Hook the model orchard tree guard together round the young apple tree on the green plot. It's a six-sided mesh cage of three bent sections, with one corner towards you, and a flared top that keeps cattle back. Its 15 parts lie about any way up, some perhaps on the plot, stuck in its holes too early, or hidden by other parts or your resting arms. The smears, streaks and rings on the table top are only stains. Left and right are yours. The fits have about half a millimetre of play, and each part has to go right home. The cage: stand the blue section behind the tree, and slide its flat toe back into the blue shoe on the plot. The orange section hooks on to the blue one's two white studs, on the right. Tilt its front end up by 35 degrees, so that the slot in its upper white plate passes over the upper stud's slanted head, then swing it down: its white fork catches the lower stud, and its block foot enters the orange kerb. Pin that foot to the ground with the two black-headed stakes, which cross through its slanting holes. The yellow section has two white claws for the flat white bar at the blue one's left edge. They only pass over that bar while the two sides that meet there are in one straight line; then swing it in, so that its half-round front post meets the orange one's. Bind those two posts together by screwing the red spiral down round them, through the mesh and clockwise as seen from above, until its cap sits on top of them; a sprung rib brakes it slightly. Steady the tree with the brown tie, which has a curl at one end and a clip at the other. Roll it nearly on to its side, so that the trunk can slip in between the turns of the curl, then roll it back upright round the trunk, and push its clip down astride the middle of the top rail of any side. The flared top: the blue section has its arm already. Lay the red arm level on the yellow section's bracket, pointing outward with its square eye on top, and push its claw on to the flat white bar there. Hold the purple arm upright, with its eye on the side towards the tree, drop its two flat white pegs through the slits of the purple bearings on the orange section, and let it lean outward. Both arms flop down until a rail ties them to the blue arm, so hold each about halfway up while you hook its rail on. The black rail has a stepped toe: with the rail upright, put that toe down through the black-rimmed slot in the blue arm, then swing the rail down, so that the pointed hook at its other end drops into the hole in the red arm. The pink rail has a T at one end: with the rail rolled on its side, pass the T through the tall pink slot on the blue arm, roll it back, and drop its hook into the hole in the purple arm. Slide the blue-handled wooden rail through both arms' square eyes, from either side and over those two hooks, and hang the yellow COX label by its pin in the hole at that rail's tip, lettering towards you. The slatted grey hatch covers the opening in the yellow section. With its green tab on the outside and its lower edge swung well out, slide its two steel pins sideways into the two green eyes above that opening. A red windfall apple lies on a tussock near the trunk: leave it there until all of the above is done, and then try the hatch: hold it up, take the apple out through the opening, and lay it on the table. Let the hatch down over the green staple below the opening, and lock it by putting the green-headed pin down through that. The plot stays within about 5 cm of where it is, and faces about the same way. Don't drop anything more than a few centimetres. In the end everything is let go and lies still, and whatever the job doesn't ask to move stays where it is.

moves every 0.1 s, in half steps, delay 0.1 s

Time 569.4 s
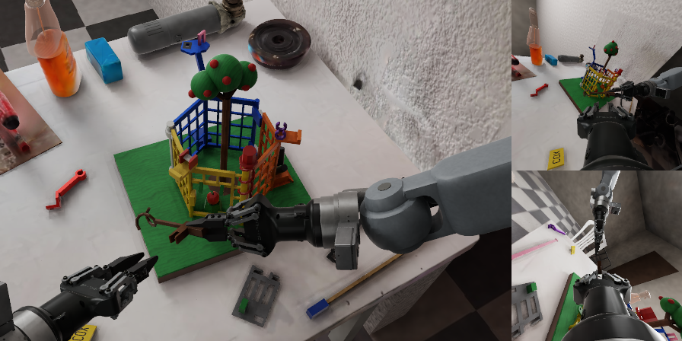C555 R491666348403524503479413544012e642601352 L478668337554542573582457464025e414571222

R543444490522498498490
R545436488522498500490e563470468
R526460487513498502490e540488476
R525460493513500502490
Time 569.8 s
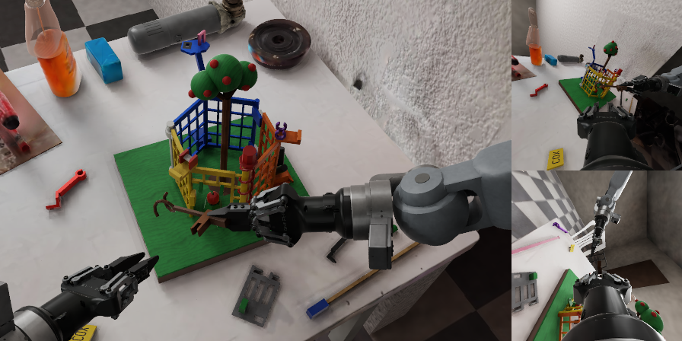C555 R498657347403524505478408533012e650595348 L478668337554542573582457464025e414571222

R536452487518500499490
R546438485520500500490
R528458487513500502490
R527468513514500501490 L525490512493510497500
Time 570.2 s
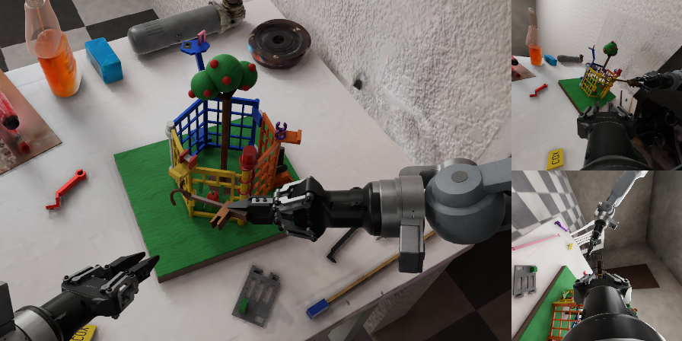C555 R505648345403524507478405522012e659590342 L478668337554542573582457463025e414570225

R537466534522502500490 L549478521489520496500
R541464543524504500490e547484457 L554472527489522498500
R537468546525504502490e539492458 L549478525489522496500
R537470556525504503490 L554476527489522494500
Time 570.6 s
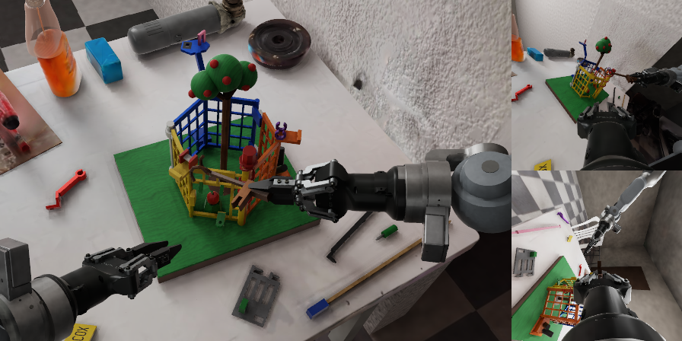C555 R513642353403522513479402504012e666587335 L490663342567545559573449455025e414565237

R538476560525504502490 L550478527489522496500e507482570
R532500563525506502490 L553478525487522496500
R527522560527506503490 L554476529487522496500
R526538552523506502490 L552478527489522496500
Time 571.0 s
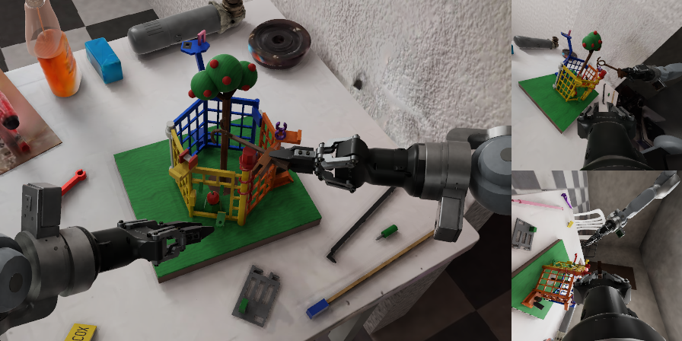C555 R518641363403517519480403488012e669587332 L501658346576547544565443449025e416561250

R519540539516504501490 L539484521491516498500
R511536528512502500490 L528490517493512497500
R510534521508502501490 L523490514495510497500
R507526517506502501490e494518503 L516494511496508499500
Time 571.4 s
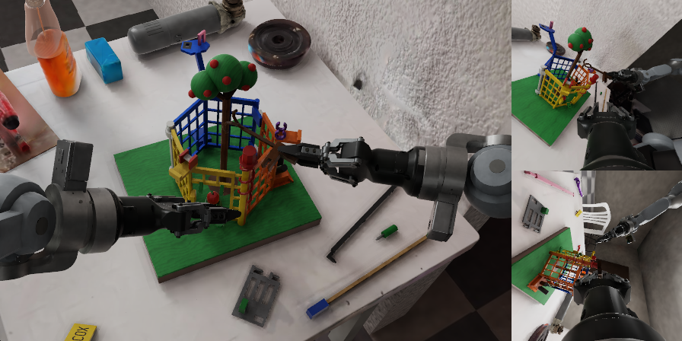C555 R521647369403514522481404478012e668589334 L508655349581548534558439446025e419559261

R506524513506502501490 L514494510496506499500
R504514511 L514496508
R502512510504500501490 L511498506498504498500
R501510508 L509498504
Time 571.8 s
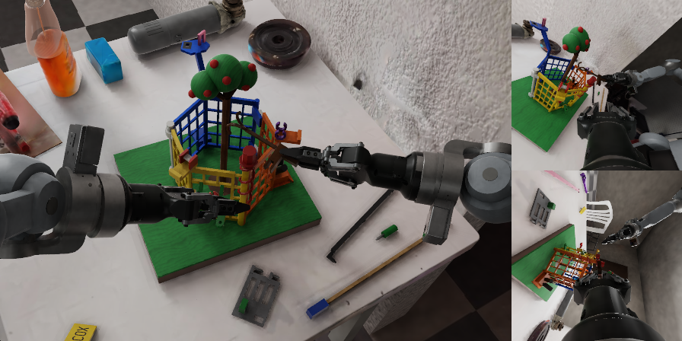C555 R522651371404513523481405475012e667591334 L511654351583548530556438445025e421558265

R503510508504500499490 L507498507498504500500
R503510508 L509498504496504499500
R503510508504502501490 L509496506
R501508504 L505500505
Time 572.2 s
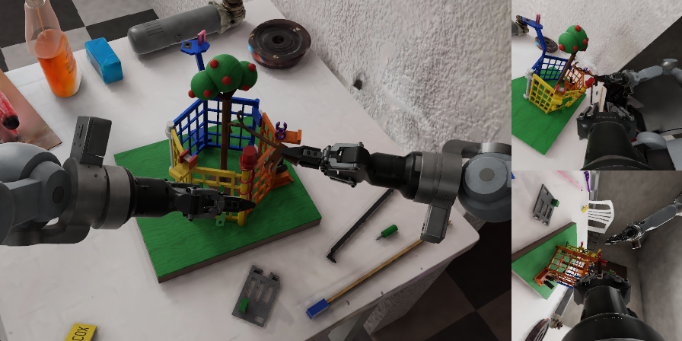C555 R523653373404512524481406473012e666592335 L512653352584548527554436445025e422558267

R500506500
hold
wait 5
R498500502500498498490
R495500507
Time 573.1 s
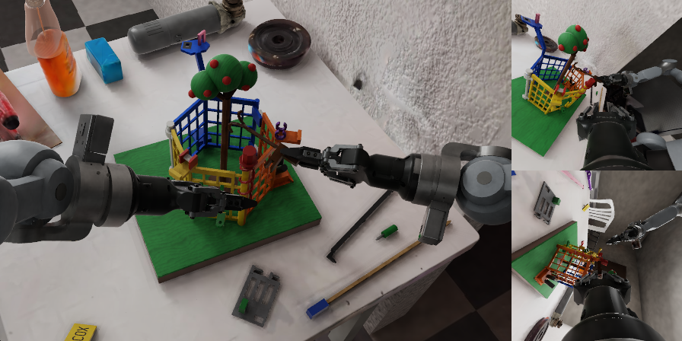C555 R523654373404513523481406473012e666592335 L513653352584548527554436445025e422558268

R496498511502496498490
R497496507
R499494506
R498496502
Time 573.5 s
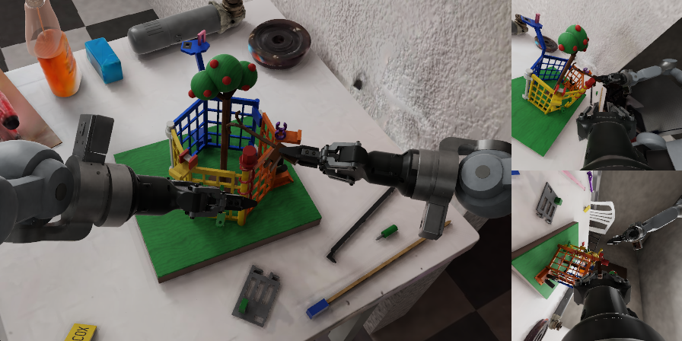C555 R522654374403513522481406472012e665592336 L513653352584548527554436445025e422558268

R498496502
R498496502
R498496502
R498496502
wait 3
R493500505
R488500510
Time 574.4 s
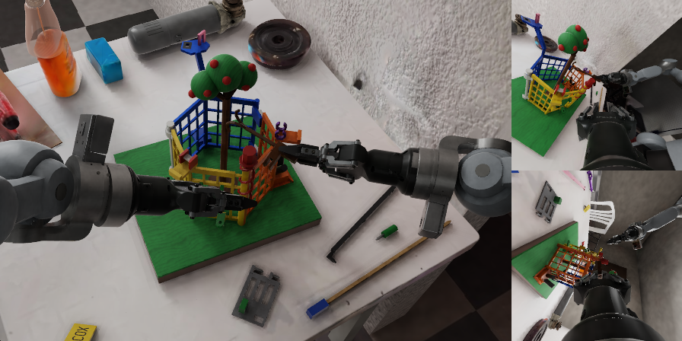C555 R521654374403513522481406472012e664592337 L513653352584548527554436445025e422558268

R484498513
R486500511
R491500508
R493500507
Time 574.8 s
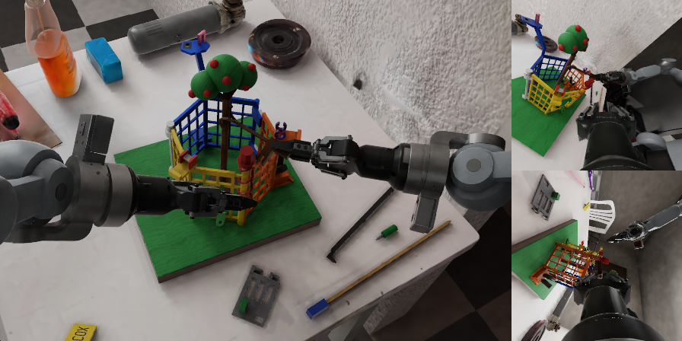C555 R519654376403513522481406472012e663593338 L513653352584548527554436445025e422558268

R491500508
R489498506
R493498505
R495498505509502494490
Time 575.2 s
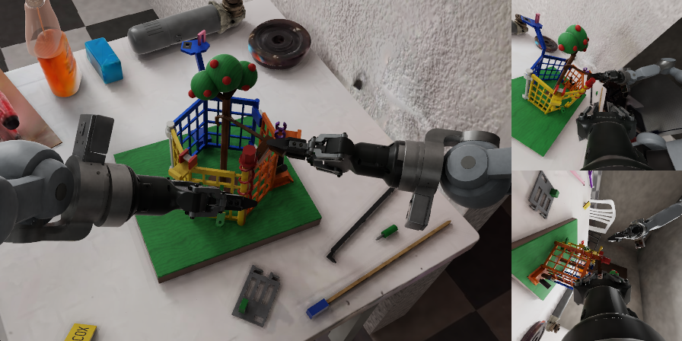C555 R517654378404514522479407470012e662592339 L513653352584548527554436445025e422558268

R497500505520502486490
R498496498527500483490
R502498498529498480490
R502500498529500478490
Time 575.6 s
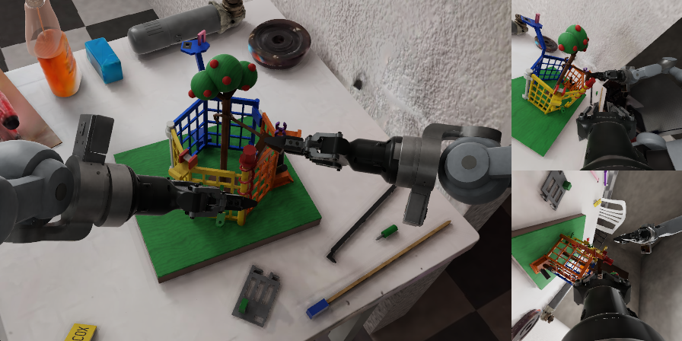C555 R517654378406521525469416455012e662591340 L513653352584548527554436445025e422558268

R500498498531500480490
R499496494529498480490
R501500496529500478490e505498495
R501498496531500480490e504502497
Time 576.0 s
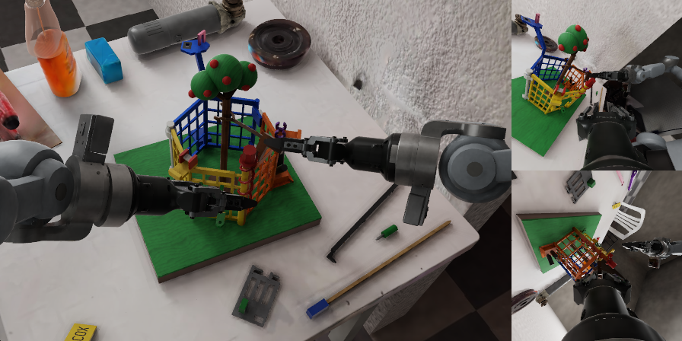C555 R517654379411531532455438436012e662588340 L513653352584548527554436445025e422558268

R499498494529500480490
R499498494529500480490
R497496492529498480490
R499500492529498478490
